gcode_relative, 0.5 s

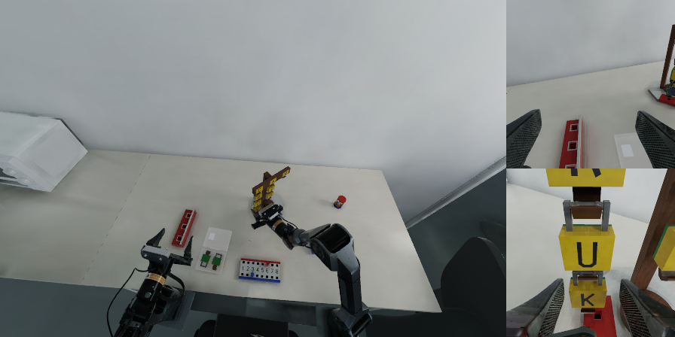R 395 17 71, 71 63 -32, 67 -75 0, 57. L 177 294 212, 98 -8 -17, -10 -98 -15, 100. Camera -56 18 917, 63 4 -78, 10 -100 2

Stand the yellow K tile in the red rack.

T1 G91 G1 X0.6 Y0.2 Z-0.9 A0.0 B0.0 C0.0 S57.8
